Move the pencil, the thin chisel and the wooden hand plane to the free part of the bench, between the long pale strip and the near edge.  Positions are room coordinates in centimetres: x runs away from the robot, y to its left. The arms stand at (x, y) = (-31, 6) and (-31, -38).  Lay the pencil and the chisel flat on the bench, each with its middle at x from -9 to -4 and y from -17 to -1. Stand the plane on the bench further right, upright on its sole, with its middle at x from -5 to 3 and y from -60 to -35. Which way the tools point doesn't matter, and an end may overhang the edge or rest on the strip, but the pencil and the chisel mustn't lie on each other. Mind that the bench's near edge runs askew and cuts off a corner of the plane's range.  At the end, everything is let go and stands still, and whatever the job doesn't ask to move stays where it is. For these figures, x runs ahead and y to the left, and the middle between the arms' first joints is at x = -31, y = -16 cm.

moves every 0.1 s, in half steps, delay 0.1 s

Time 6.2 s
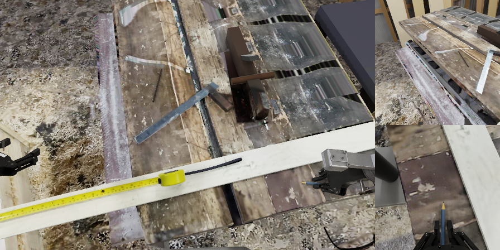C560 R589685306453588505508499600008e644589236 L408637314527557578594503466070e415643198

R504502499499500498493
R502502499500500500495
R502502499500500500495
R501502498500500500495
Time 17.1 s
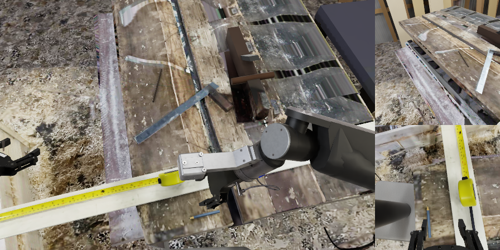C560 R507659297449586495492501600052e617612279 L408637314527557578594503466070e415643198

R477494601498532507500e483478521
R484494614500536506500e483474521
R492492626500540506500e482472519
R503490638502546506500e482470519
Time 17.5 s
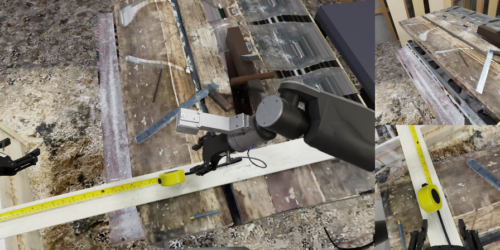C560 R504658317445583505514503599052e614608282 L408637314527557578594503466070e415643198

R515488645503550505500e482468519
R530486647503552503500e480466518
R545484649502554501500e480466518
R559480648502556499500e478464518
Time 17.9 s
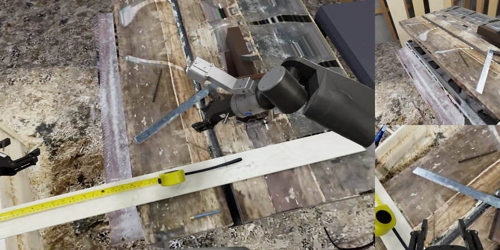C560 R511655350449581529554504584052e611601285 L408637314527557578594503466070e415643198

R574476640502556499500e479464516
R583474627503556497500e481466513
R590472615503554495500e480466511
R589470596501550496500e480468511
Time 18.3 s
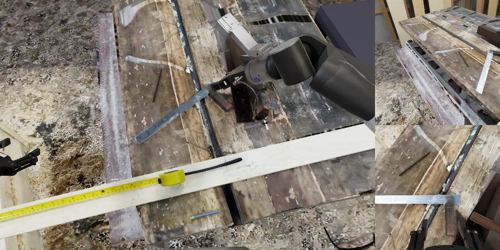C560 R529651376466581547583502556052e608595287 L408637314527557578594503466070e415643198

R590470582501546496500e484470508
R583472565501542496500e485472506
R571474550501536498500e487476505
R557476537501528498500e489480505
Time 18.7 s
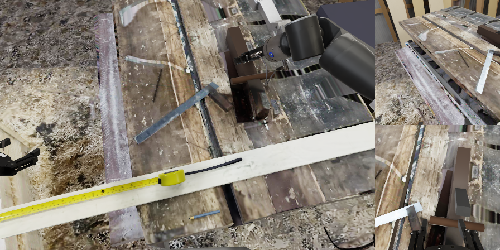C560 R545647389482582555595501530052e606590288 L408637314527557578594503466070e415643198

R542480524499520498500e491486504
R520488513499510498500e491492504
R502494506e493496504
R494498500
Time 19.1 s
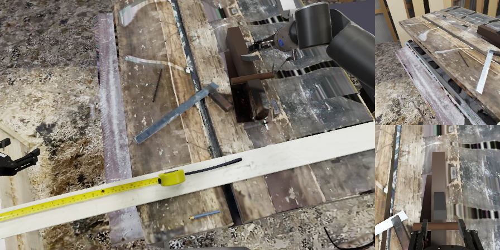C560 R554644393490582556598500518052e605588289 L408637314527557578594503466070e415643198

R491500498
R491500498
R491500498
R491500498
R491500498
R494500500
hold
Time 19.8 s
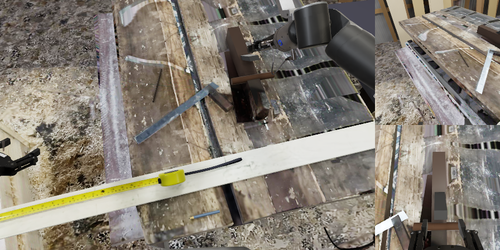C560 R553644393490582556598500518052e605588289 L408637314527557578594503466070e415643198

hold
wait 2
R498514501
R497530503
R495556512500500500496
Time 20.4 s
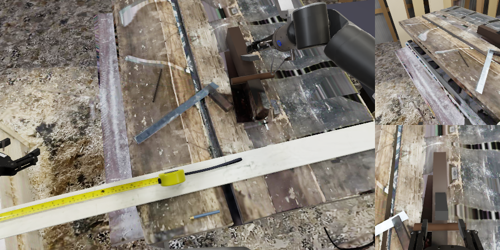C560 R553645393490582557598500518052e604589289 L408637314527557578594503466070e415643198

R493566520
R494562518
R494548518
R497538519
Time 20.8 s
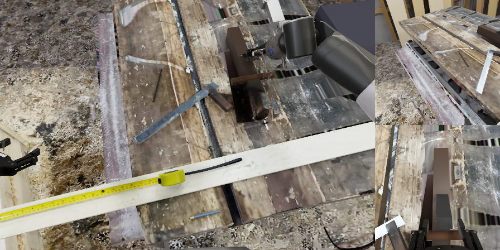C560 R551655397490582557598500519049e601593291 L408637314527557578594503466070e415643198

R496532518
R498528515
R497524511
R498520509
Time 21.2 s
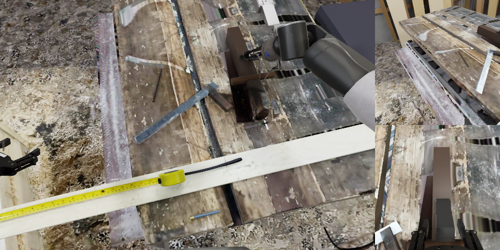C560 R551660401490582557598500518049e596595293 L408637314527557578594503466070e415643198

R500514506
R500512506
R500514506
R498516507
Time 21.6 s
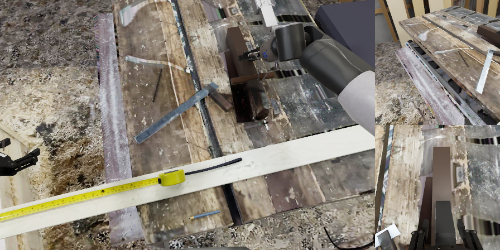C560 R551663402490582557598500518049e594596293 L408637314527557578594503466070e415643198

R500514506
R499508502500500500460
R500504500500500500460
R500504500500500500464
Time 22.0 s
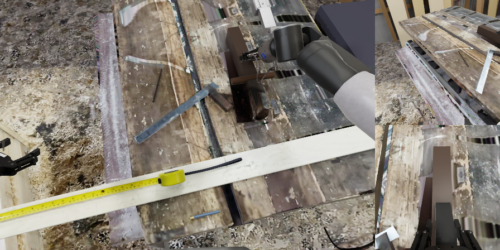C560 R551664403490582557598499518030e592597294 L408637314527557578594503466070e415643198

R500504500498500501471
R499504498498500501471
R498504499500500500471
R499504498
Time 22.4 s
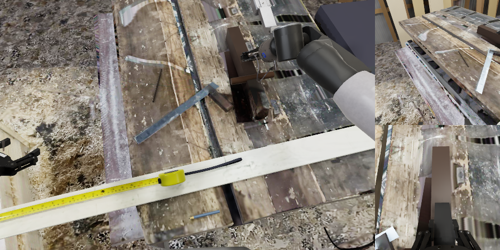C560 R551664403490582556598500518030e592597294 L408637314527557578594503466070e415643198

R499504498
R499504498
R499504498
R499504498
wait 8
R499500498
R499496498
R499486498
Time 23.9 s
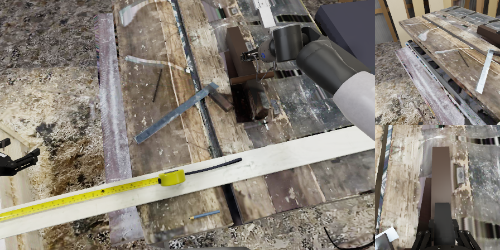C560 R550664403490582557598499518030e592597294 L408637314527557578594503466070e415643198

R502474499
R502450499
R505424505
R511406501504494501490
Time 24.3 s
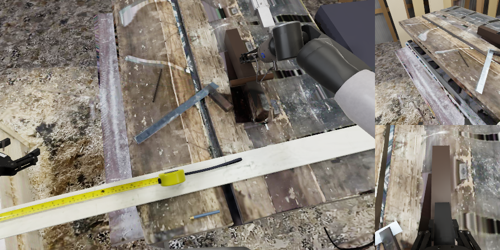C560 R549663400490584553598500520030e593595294 L408637314527557578594503466070e415643198

R515398494507490502490
R522416474506482500490
R526434456506476500490
R529456445506472500490
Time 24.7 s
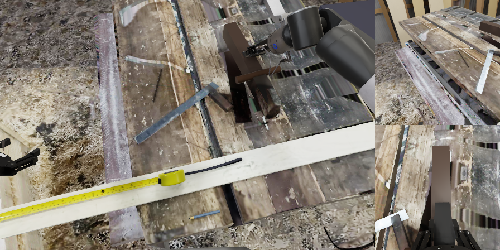C560 R550650393481584551594500534030e603589289 L408637314527557578594503466070e415643198

R532470442506472500490
R528476457504478501490
R526476456505478503490e551472458
R526474450507474502490e554472453
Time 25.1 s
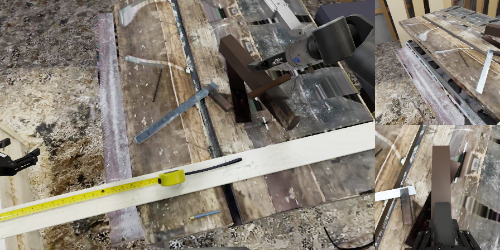C560 R554650380471584546586501552030e616586281 L408637314527557578594503466070e415643198

R526474458506478500490
R527476460506478500490
R522474451507474502490
R520476458505478503490
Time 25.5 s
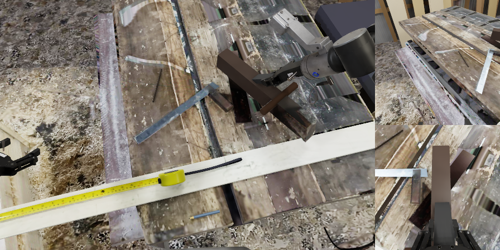C560 R557651367462584539573501568030e624584273 L408637314527557578594503466070e415643198

R522478459507478502490
R523476453507474502490
R522478457505478503490
R522480459507478502490
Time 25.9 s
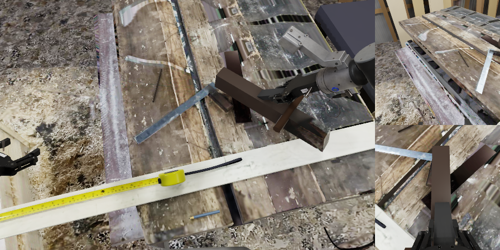C560 R561651355455584532560502580030e631583265 L408637314527557578594503466070e415643198

R522478451507472502490
R517480456505478503490
R520482458505478503490
R522482451507472502490
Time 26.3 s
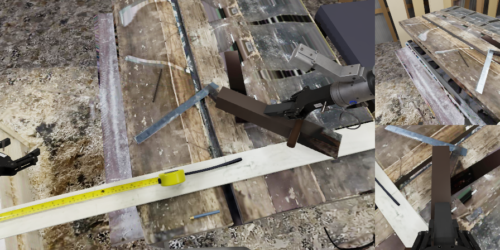C560 R564651344449583523543501590030e635584258 L408637314527557578594503466070e415643198

R519484456504478501490
R518482458504478501490
R520482449505472503490
R517486456503478503490
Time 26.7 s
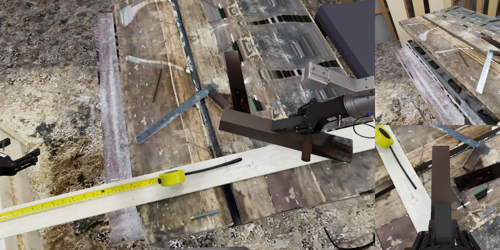C560 R567651331446583512523502597030e639585252 L408637314527557578594503466070e415643198

R518488458505480503490
R520486449507474502490
R516486452503476503490
R517488456503478503490
